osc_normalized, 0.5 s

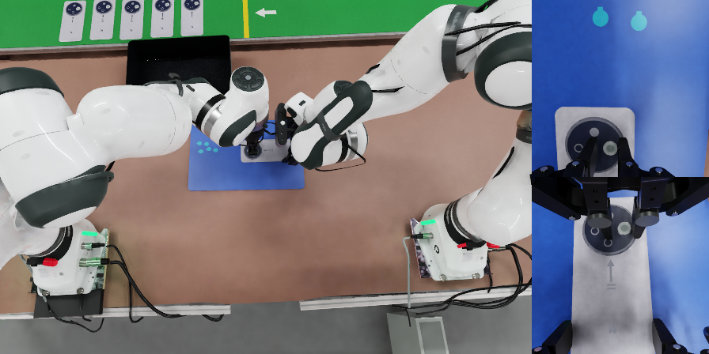R 259 -84 9, 1 35 -94, 100 -2 1, 73. L 272 14 19, -1 0 -100, 100 0 -1, 22. Camera -158 -8 1029, 31 -1 -95, -4 -100 0

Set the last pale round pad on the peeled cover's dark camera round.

[0.002, 0.002, 0.000, 0.000, 0.000, 0.000, -0.34, 0.004, 0.007, 0.033, 0.002, -0.006, -0.009, 0.40]
